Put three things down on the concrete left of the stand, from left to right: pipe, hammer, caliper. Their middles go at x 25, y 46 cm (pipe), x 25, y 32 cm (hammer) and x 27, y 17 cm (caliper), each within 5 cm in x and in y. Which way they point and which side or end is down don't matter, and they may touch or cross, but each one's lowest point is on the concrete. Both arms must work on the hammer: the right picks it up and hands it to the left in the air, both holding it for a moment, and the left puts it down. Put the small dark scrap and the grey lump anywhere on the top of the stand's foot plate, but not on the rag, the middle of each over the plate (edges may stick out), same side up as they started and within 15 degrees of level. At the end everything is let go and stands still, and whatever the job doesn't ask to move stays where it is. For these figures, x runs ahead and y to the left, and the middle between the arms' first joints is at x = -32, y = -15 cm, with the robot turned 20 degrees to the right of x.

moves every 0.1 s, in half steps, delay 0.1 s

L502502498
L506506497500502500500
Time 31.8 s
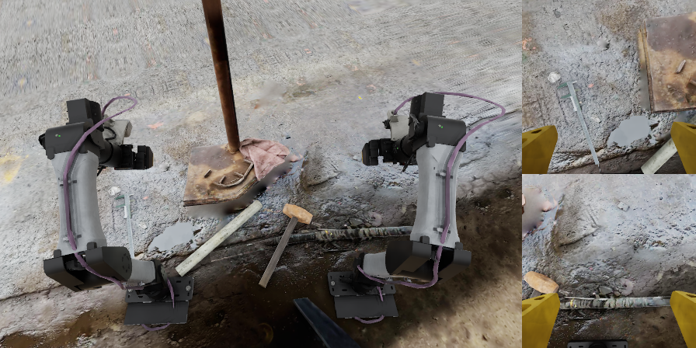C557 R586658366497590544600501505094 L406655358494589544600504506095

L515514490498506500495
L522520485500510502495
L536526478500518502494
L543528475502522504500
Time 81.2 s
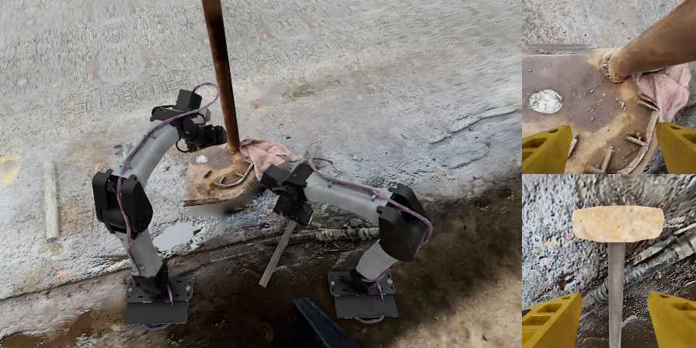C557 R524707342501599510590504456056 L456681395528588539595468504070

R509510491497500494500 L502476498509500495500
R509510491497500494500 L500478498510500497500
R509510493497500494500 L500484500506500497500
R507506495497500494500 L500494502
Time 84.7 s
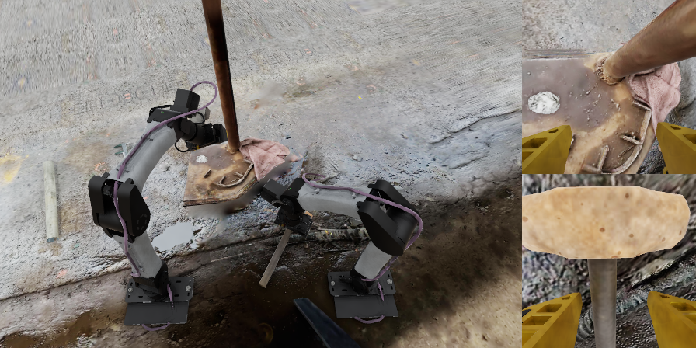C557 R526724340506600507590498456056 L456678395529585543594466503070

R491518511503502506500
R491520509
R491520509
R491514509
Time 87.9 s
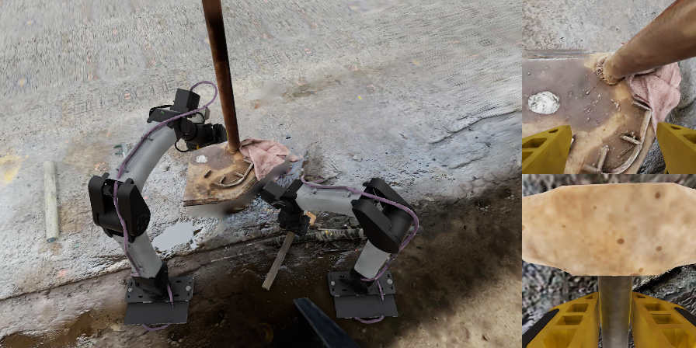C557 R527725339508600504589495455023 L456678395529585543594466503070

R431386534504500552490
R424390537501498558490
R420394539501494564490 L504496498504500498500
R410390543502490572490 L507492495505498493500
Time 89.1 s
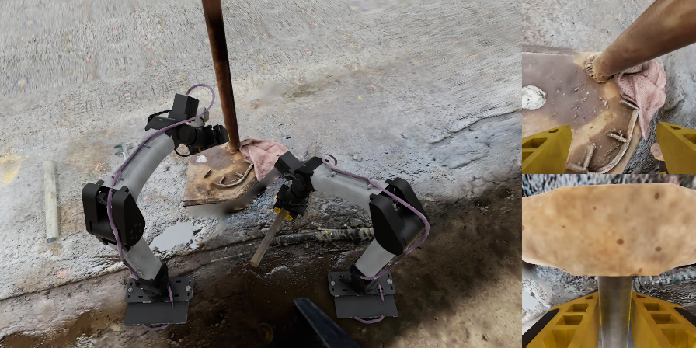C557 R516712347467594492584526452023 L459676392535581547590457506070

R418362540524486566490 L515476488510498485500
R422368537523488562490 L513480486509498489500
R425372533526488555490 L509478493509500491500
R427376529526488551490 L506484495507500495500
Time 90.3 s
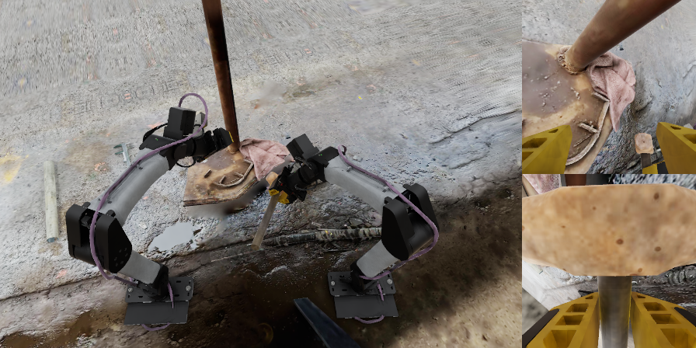C557 R509697356438578497572556459023 L465671384548567556579439506070

R444362524531476563490 L517468494511498477500
R446342524534474571490 L522472477509498471500
R450352522533476563490 L519474486508500479500
R452362518531478557490 L513480490506500485500
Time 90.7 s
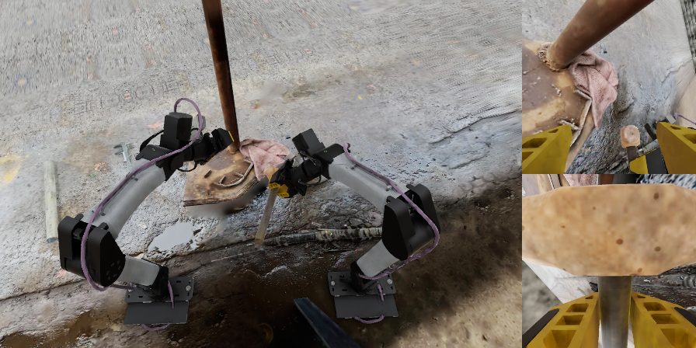C557 R508692359429570498566565463023 L467668381555559559570429505070

R456344519538474564490 L514472482510500479500
R459354515535476558490 L511482487508500483500
R461362513532478555490 L509486487507500487500
R464342516541474562490 L514472482510502479500
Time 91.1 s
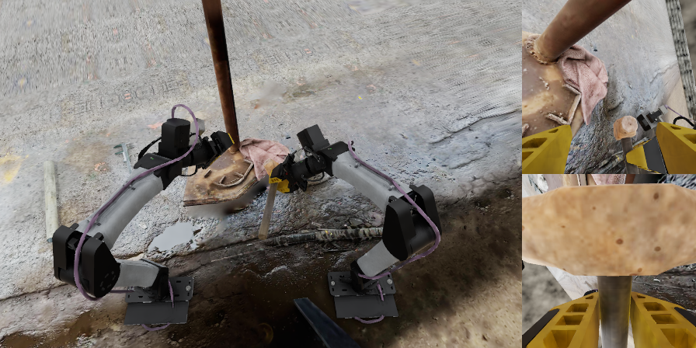C557 R507687361424564499561572467023 L469666378559553561565424504070

R461348511537474560490 L513480486508502483500
R461354509537476556490 L511486487505502487500
R467334510544472563490 L514474478508502479500
R468342504541472560490 L510482483506502483500
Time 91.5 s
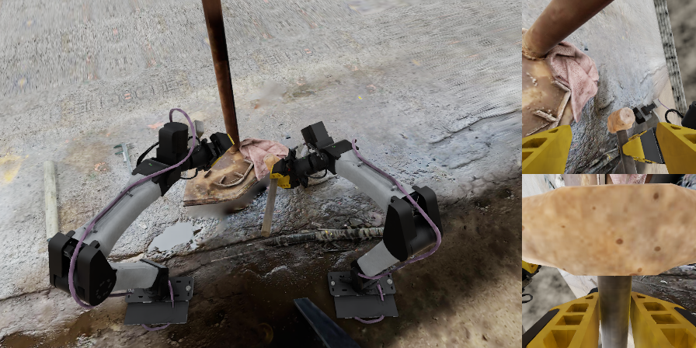C557 R507684363419559500557577471023 L470664375563547562559419502070

R468350504539474556490 L508486485505502487500
R474332505547470563490 L512474479508502479500
R472340499545470559490 L510482483506502483500
R473348497543472556490 L508486485507502487500
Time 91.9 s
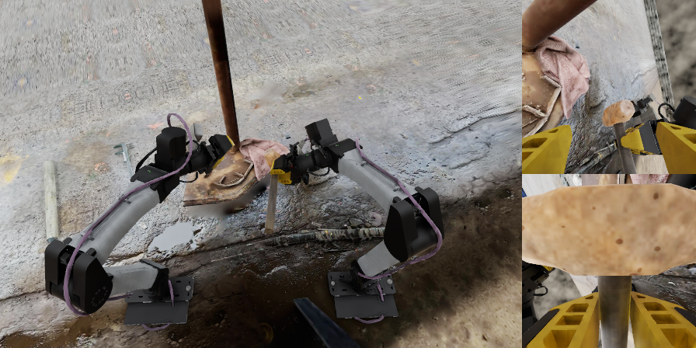C557 R507679364415552500551582475023 L471663372566542562553415501070

R471358493540474550490 L506482499507502493500
R477340493547468557490 L508482483506504483500
R479344492545470555490 L508490481504504485500
R479348492544470551490 L506490483505502487500
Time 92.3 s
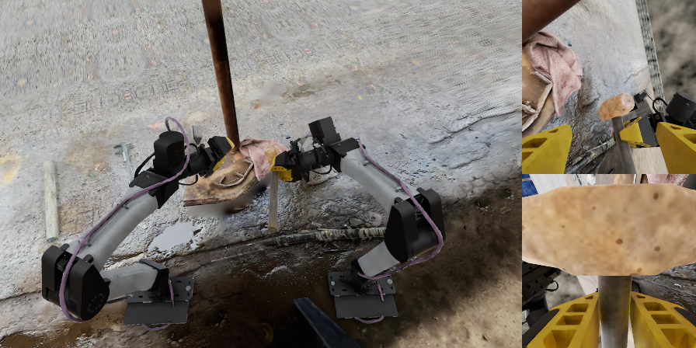C557 R507676365412547500546586479023 L472662370569537562548412499070

R477356491542474548490 L506486495505502493500
R483338488549468555490 L510482481506504483500
R484346486546468553490 L508488481506504485500
R484352486546470551490 L506488483505504487500
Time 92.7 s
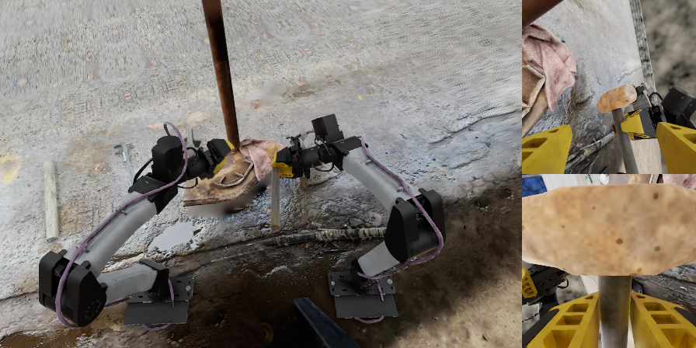C557 R507673367410543500542589483023 L473662367572533562543410499070

R478344482550468553490 L507480473508504481500
R475350479548468549490 L506484479506504483500
R477356478544470547490 L504488481505504487500
R477348476548468551490 L507478475506506481500
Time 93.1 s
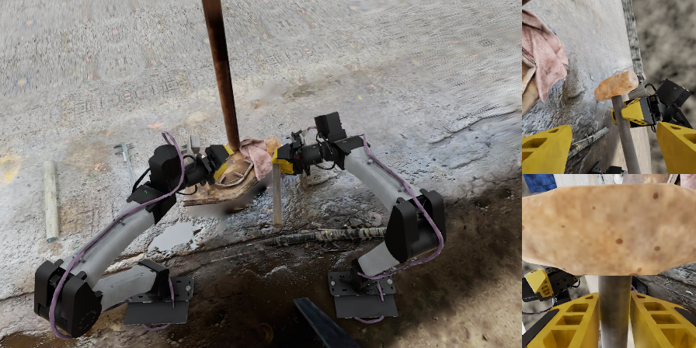C557 R507669368407538500537592488023 L473661363575527561536407497070

R477354476548470549490 L506486479506504485500
R481358476545470545490 L506490483505504489500
R464364470543470543490 L505484473506506481500
R448370468543470543490 L507484457507510473500
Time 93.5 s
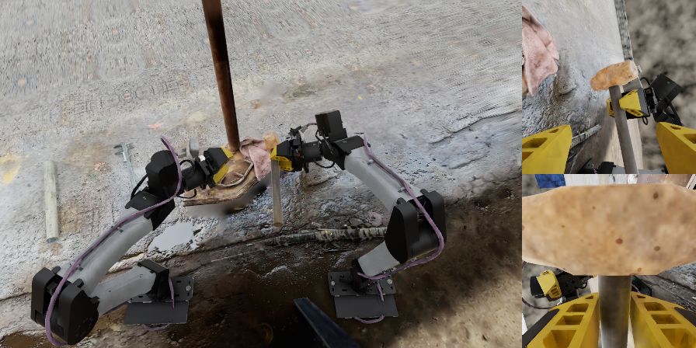C557 R506666369406533500533594493023 L474660360577522560530405495070

R426376468543472543490 L505486441507514469500
R416386467541472540490 L506478443507514469500
R424400472536476536490 L505474459507510473500
R436416487532484531490 L504478465507510477500
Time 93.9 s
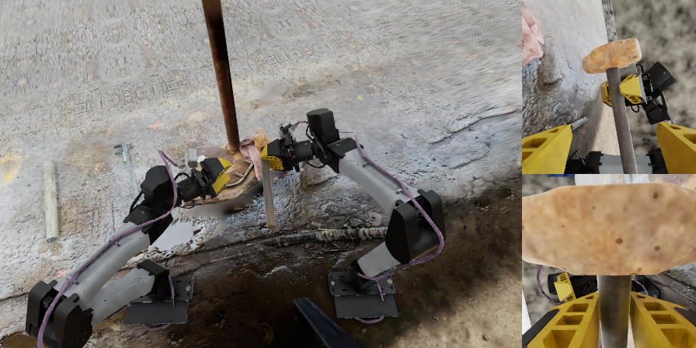C557 R497661365404527495527596500023 L474660352582511555517402494070

R446426502531490529490 L505484471506508481500
R451432510531492527490 L501488476504508485500
R453430507531492527490 L501488478505506487500
R460422505533492526490 L500490486505504489500
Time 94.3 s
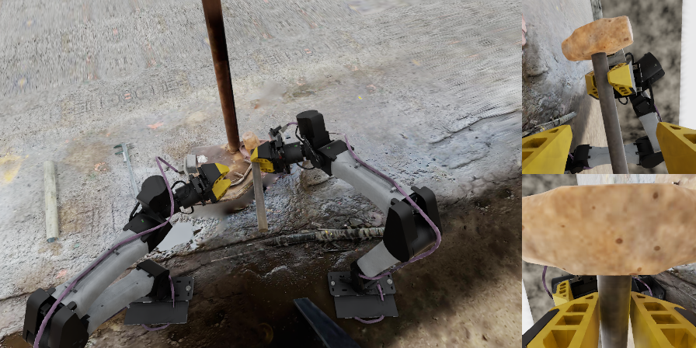C557 R491662363404526493527596499023 L475659347585503552508401492070

R462414502533490528490 L502494486503504492500
R464408502536490532490 L503496488503504492500
R460406503536490532490 L500496486503504492500
R458406505538490532490 L500496486503504492500
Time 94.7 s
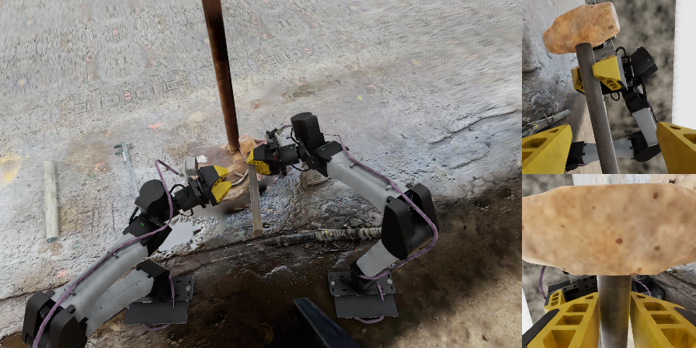C557 R489664363404528493528596498023 L475659345586499551504400491070

R460406503538490532490 L500496486503504494500
R466402504536490534490 L501496490504502496500
R470396505538490534490 L501496494
R475394507538490536490
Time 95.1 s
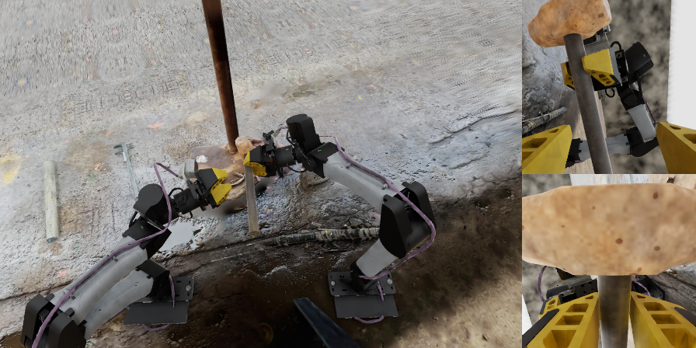C557 R487666363405529493530595497023 L475658343587497549501400491070

R475394507538490536490
R474394505538490536490
R474396505538488534490
R476400505538488534490
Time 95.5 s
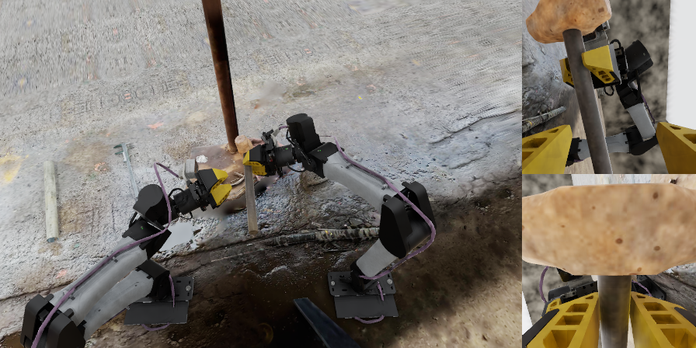C557 R486665363404528494529596498023 L475658343587496549501400490070

R480406504536490532490
R484420504531490529490
R490440503527494523490
R492454503522496518490
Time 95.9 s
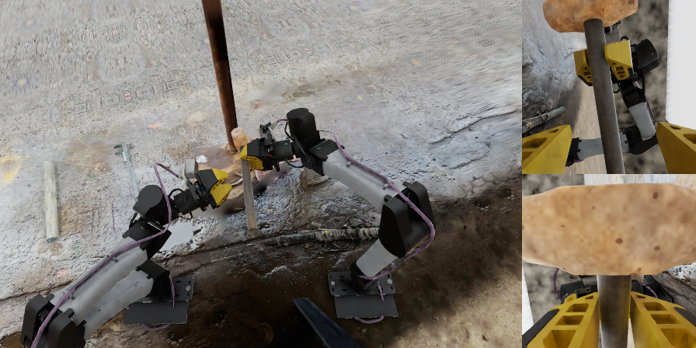C557 R484657363403521492521598505023 L475658343587495549500401490070

R495468507520500514490
R497476508515502510490
R497482510513504507490
R499488508508504503490
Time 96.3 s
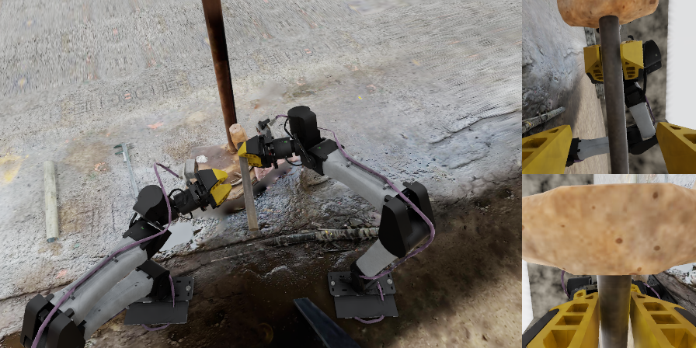C557 R483654363402517490516598511023 L475658342587495549500401490070

R501492508506504501490
R501494506504504502490
R501494506504504502490
R501494506504504502490 L507500505
R501494506504504502490 L513498509
R501494506504504502490 L530490517
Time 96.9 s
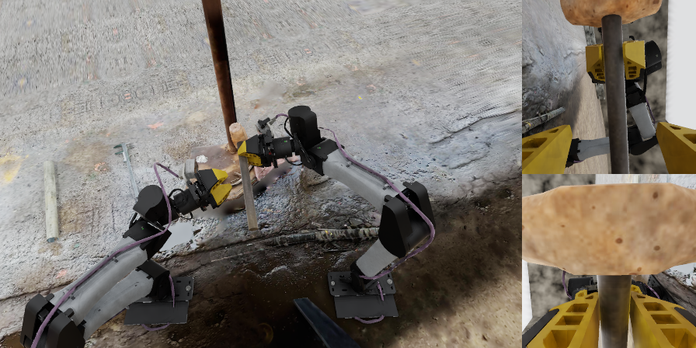C557 R483653363402516490515598512023 L476658343587495549500401490070

R501494506504504502490 L543484525500498498500
R500494504 L533474520
R500494504 L529456523509494493500
R500492502 L522446520511494491500
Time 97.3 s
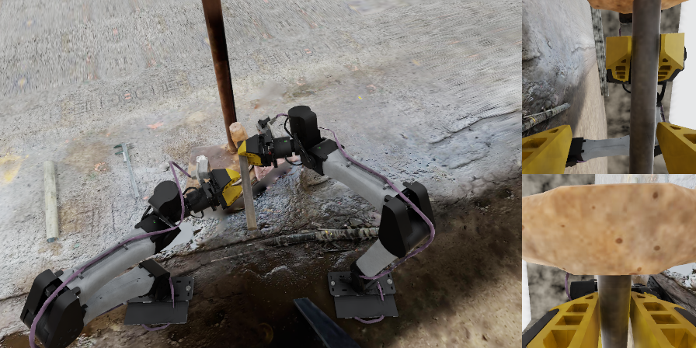C557 R483654364402517492516598512023 L482663345588501547504400496070

R500492500 L527444523511494491500
R500492500 L526450519509496493500
R500492500 L516458516509496495500
R500492500 L514460515507496495500
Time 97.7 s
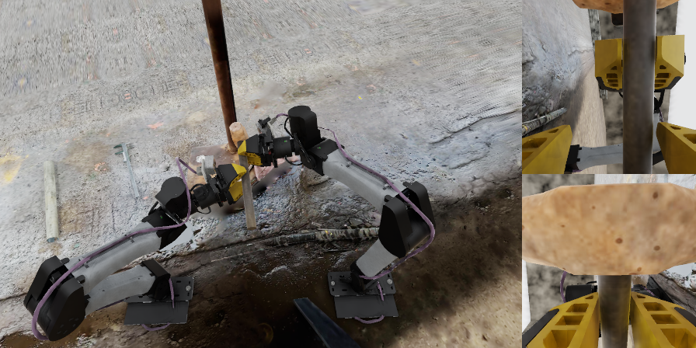C557 R483654364402517492516598512023 L487660348587500549502400495070

R500492500 L514462513507496495500
R500492500 L516462512507498495500
R500494500 L516464512507498495500
R500492500 L516462514507498495500
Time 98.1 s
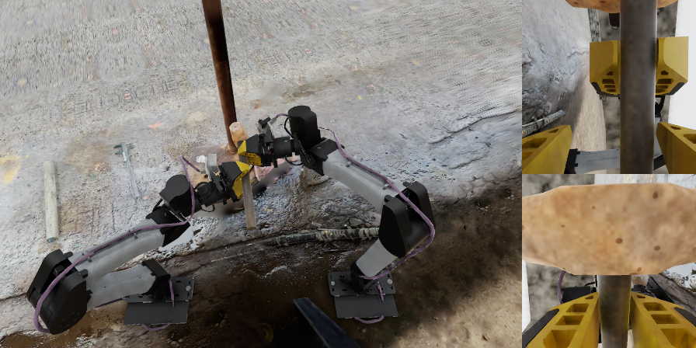C557 R483654364402517492516598512023 L489659349587500550502400495070

R500492500 L511464509507498495500
R500494500 L507464507507498495500
R500494500 L502466504507498495460
R500494500 L502466504507500495460
